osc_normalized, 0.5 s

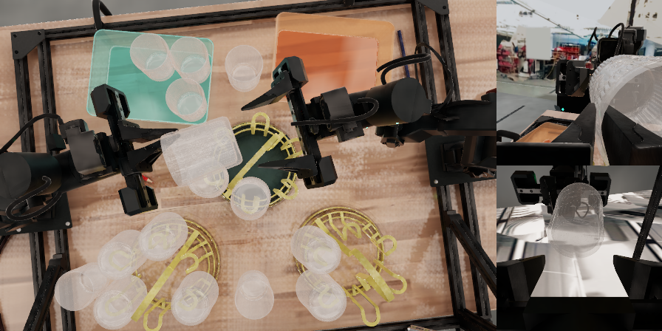R 60 -14 313, -16 95 27, -99 -17 1, 79. L 77 107 302, 20 -97 15, -98 -19 3, 3. Camera 0 9 799, 4 -1 -100, -11 -99 1

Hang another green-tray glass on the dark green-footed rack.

[-0.001, 0.025, 0.020, 0.040, 0.008, 0.017, -1.00, -0.018, -0.015, 0.013, -0.140, -0.065, -0.021, 1.00]
